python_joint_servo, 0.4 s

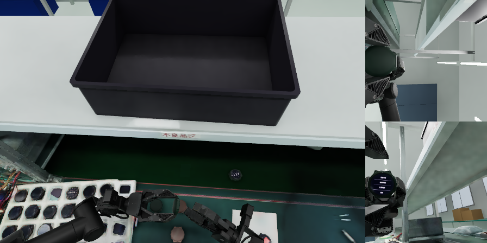R joints 21 -28 -6 -101 -111 65 32, 306 -102 224, 43 85 31, -1 34 -94, 76. L joints -22 43 -64 -97 46 -32 -43, 306 -51 246, 0 -97 25, -100 -1 0, 54. Camera 144 -139 1017, 53 9 -84, 8 -99 -6
right.servo_j([0.372, -0.492, -0.109, -1.764, -1.940, 1.139, 0.553])
right.gripper.move(0.076)
left.servo_j([-0.381, 0.753, -1.121, -1.686, 0.803, -0.567, -0.749])
left.gripper.move(0.054)

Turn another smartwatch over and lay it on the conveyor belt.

right.servo_j([0.372, -0.477, -0.097, -1.788, -1.957, 1.127, 0.519])
right.gripper.move(0.077)
left.servo_j([-0.378, 0.752, -1.119, -1.688, 0.802, -0.566, -0.748])
left.gripper.move(0.013)
